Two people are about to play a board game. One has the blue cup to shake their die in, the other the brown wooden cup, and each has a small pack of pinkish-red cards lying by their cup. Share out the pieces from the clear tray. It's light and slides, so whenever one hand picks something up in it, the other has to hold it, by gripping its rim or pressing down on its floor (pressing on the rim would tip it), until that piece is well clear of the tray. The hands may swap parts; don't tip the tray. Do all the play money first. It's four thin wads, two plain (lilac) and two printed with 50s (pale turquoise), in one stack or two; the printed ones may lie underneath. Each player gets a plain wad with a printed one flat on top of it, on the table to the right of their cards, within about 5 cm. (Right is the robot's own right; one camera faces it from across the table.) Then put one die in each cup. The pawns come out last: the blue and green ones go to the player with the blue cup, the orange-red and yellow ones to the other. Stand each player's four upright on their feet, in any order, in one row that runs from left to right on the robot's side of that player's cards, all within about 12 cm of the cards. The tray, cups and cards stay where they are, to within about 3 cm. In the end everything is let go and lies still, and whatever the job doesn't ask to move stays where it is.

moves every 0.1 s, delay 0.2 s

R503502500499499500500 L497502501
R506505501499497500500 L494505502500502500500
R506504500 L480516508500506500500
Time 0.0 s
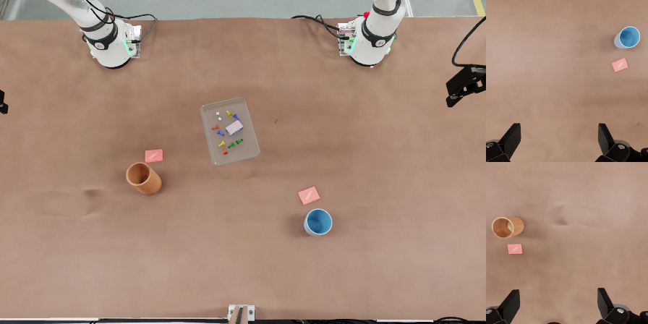C569 R355643332497600508401498490090e358592443 L610637331502600498400502502089e619591449

R505503500 L466526513500511500500
R518512502495492499500 L448540521500517501500
R532522503492486498500 L438548529499521501500
R553537507488478497500 L432553535499523501493
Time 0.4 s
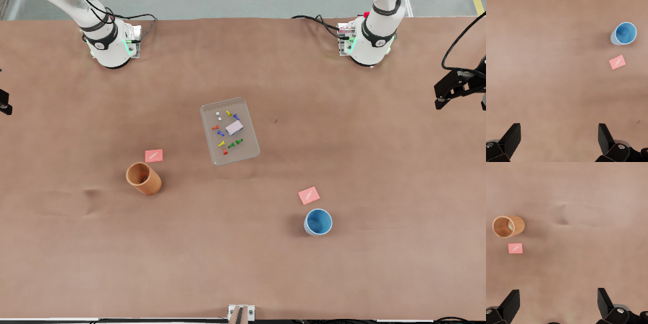C569 R356645332497600508401498488090e358592443 L604642332502600499400502507089e619590450

R567547515486473495500 L431554539499523502493
R574552520484470494486 L432554540499524502486
R574554524484468493486 L434554539499524502493
R573554525484468491475 L435554537498524502486
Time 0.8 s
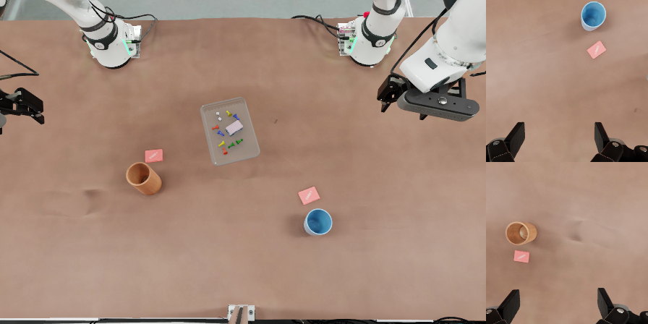C569 R375658329500600495407498464090e360590451 L580660340502600499405502532081e616590454

R571554523484468490488 L435553536498524502493
R570553520485469489478 L434553535499524502486
R570553518485469488488 L434553534499524502493
R570552516487469488478 L432554531500524502486
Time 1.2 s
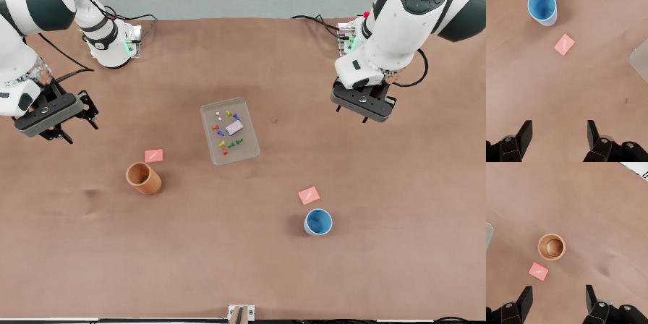C569 R396673333512598483421499439065e361589459 L561675348501600498414502552067e614590456

R571551514487469487488 L431556528500524502493
R572552511489469487478 L431557526500523501488
R574554507490469486488 L431557524499522500495
R574557503491469486489 L432557522499518499495
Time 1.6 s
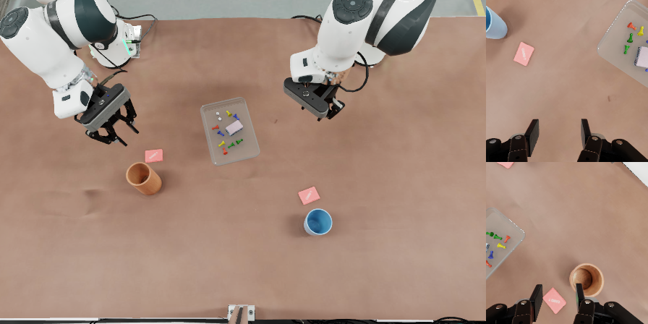C569 R422692339535591478448499415042e364589457 L537694360499600498431501572053e609591451

R575558500492469486500 L431557521498515499500
R576558498493469485500 L429556520498508500500
R579555495494469484500 L427555519498504500500
R581555494496469484500 L426557519
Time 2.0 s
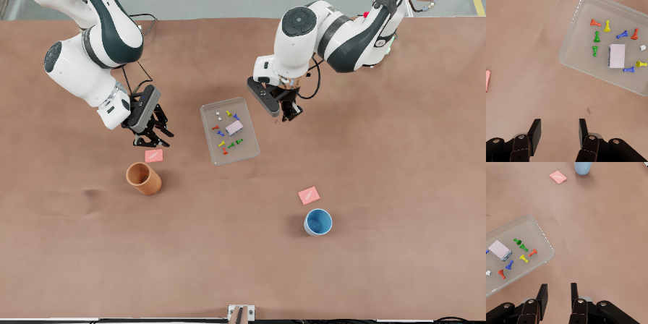C569 R444709344554583487479499402031e370593444 L517712369499600497444502583048e601596441

R583556495498469483500 L425559518
R575554493499473484500 L432560514
R566553491499477485500 L439559510
R547543489500485488500 L457549502
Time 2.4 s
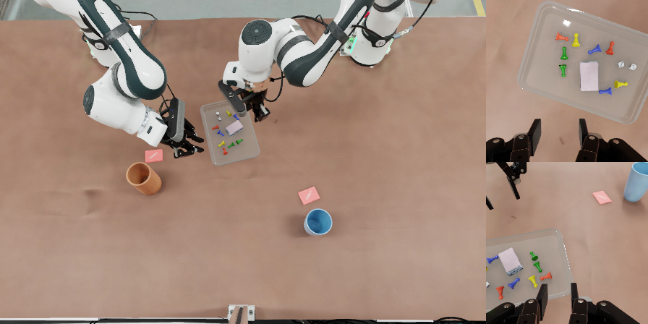C569 R463725347565576503507497400031e377601428 L499727377499600497446502584048e591603431

R532532489500491490500 L471539496
R520518489499496493500 L484525491
R512508491499498494500 L492515490497499501500
R509500493499499495500 L496507490496500501500
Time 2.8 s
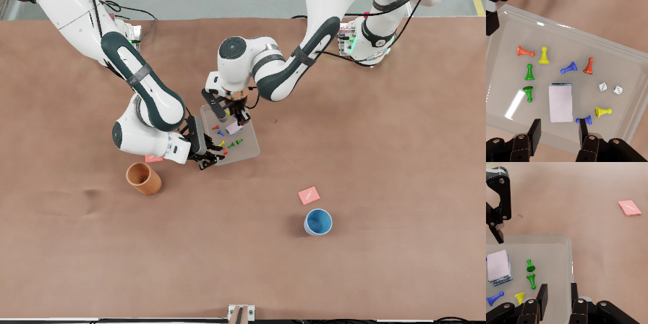C569 R476742346570570515524497403031e383615412 L486744381499600499446500584048e580614423

R507496495499500496500 L497503492496500501500
R506495496499500496500 L498500494497500500500
R506495496499500496500 L498500495
R505495496499500496500 L498500496
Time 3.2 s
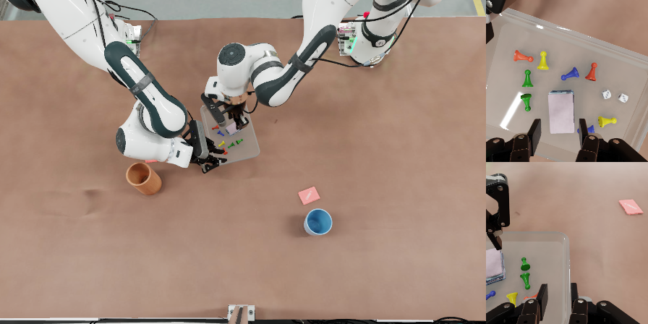C569 R477743346571569515524496403031e384617410 L485746380498600498446500584048e579616422

R505495496499500497500 L498500496
R505496496499500497500 L498500496
R505496496499500497500 L498500496
R505496496499500497500 L498500496
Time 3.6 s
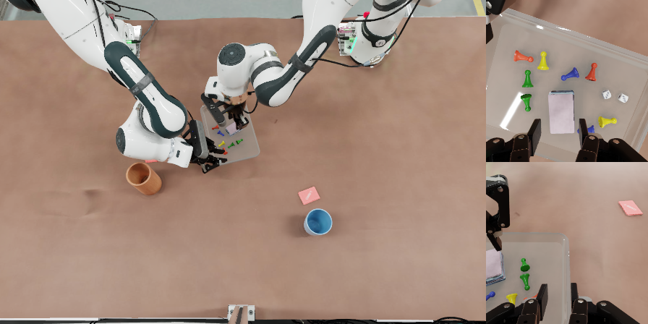C569 R477743346571569515524496403031e384617410 L485746380498600498446500584048e579616422

R505496496499500497500 L498500496
R505496496499500497500 L498500497
R504496496 L498500498
R502498497 L499500498
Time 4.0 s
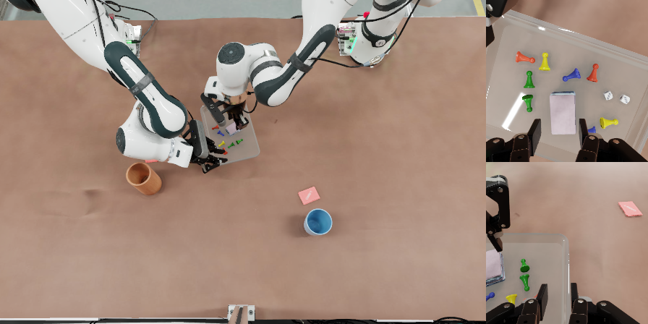C569 R478743345572568515524495403031e384617410 L485746379498600496446502584048e579616422

R501499499
hold
hold
hold
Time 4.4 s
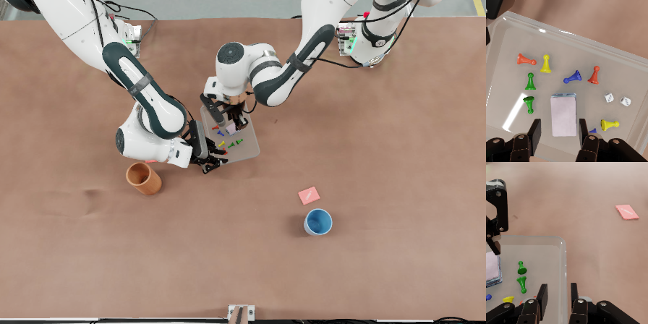C569 R478742345573567514524495403031e383617409 L485746379498600496446503584048e579616422

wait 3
R501503499 L500502501500499500500
R501506498501499500500 L499503501501498500500
R501512497502499500500 L499506502
R501516497 L498507502501497500500
R500520497503499501500 L498507502501497500500
R499522498503499502500 L498507501
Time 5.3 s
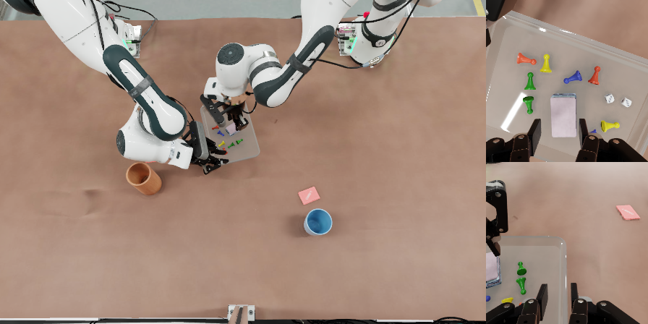C569 R479744344573566515524496403031e384619408 L485747379498600496444502583048e578617422

R499521498503499502500 L499504501
R498519498502499502500 L499502500
R498514499502499502500
R497511499
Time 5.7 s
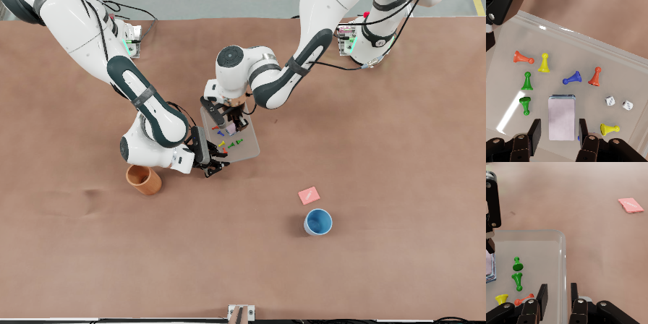C569 R479750344574566517523499403031e385623405 L485749379498600497443502582048e578618421

R497506499
R497503499
R497502500500499503500
R496502500500499503500
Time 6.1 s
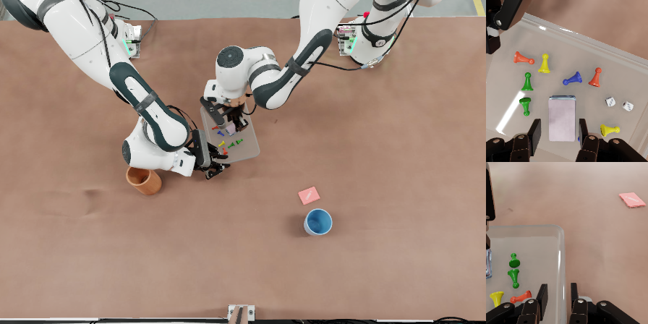C569 R479752344574565517523500403031e385625404 L484749379498600497443502582048e577618421

R496502501500499503500
R496502501500499503500
R496502501500499503500
R496502501500499503500
R496502501500499503500
R496502501500499503500
R497502501
R498501501
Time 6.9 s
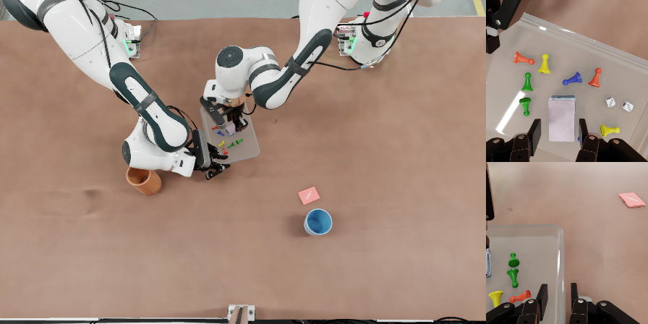C569 R479752344574565517524499403031e385625404 L484749379498600496443502582048e577618421

hold
hold
hold
hold
